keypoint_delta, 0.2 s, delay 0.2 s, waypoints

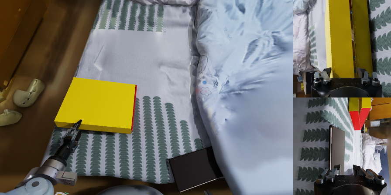R 358 801 -117, -31 28 91, -4 -96 28, 31. L -212 755 158, 20 50 84, -12 87 -48, 66. Camera 873, 10 92 38, 99 -11 0

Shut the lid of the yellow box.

R512578491484450516492437494 L497545490501497502500505498
